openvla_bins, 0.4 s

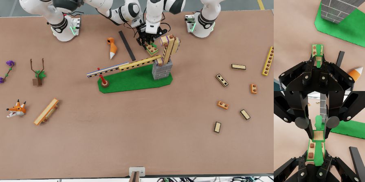R 93 -332 1216, 40 79 46, -83 53 -18, 64. L 96 -341 1123, 0 36 93, -83 52 -20, 30. Camera 1046, -2 -34 -94

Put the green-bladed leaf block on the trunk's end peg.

128 128 129 128 128 128 68 128 128 128 128 128 128 0
